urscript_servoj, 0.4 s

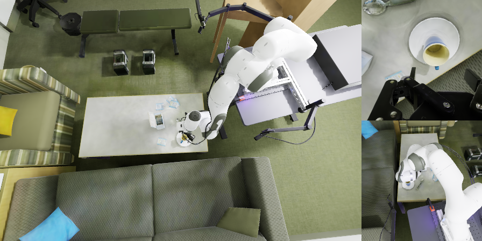R joints 24 67 2 -100 25 181 -35, 573 247 132, 19 13 -97, -55 83 0, 87. Camera 652 426 1251, -7 -27 -96, -97 24 0
servoj([0.4123, 1.1653, 0.0361, -1.7498, 0.4342, 3.1512, -0.6153])
rq_move(0)

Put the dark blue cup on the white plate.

halt
